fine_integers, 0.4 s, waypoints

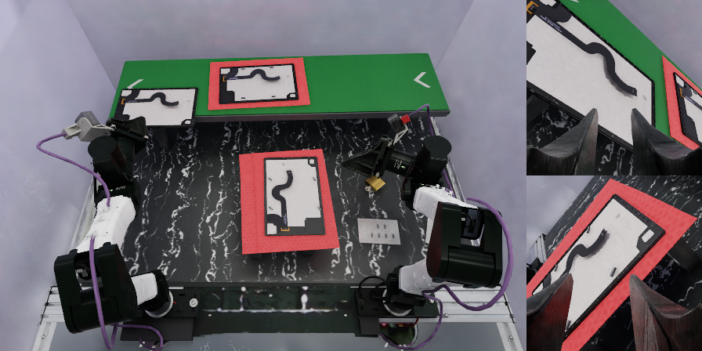R 314 -191 205, 44 90 -2, 65 -34 -69, 40. L 405 358 263, 99 16 -2, 13 -73 68, 22. Camera -176 12 952, 51 2 -86, 0 -100 -3
31400,-19085,20477,-16570,-2983,-9803,4017,40460,35759,26348,17925,8673,18748,2237

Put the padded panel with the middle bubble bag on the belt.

30744,-18692,20169,-16542,-3124,-9836,4050,40460,35760,26348,17932,8664,18734,2244
